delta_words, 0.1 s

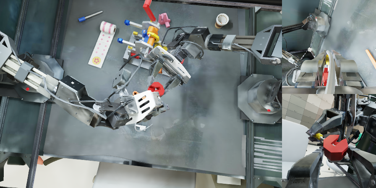R 49 642 136, -45 -34 -83, -74 -37 56, 42. L 71 631 77, 76 62 18, -57 78 -27, 7. Camera 919, 1 98 19, 100 -1 0

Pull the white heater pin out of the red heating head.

R left 2 away 6 cw 1 close 42 L left 1 near 19 tipnear 1 cw 1 close 5
